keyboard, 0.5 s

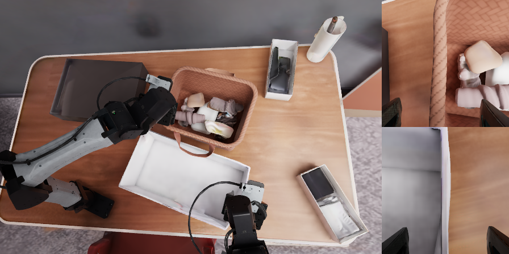R 61 759 -14, 9 84 53, 97 5 -25, 69. L -177 669 274, 11 79 60, 95 9 -30, 69. Camera 868, -13 95 27, 99 13 0

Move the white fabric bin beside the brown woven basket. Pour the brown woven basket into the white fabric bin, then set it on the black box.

R> f22 w14 L> d4 f19 w17 e1 x1
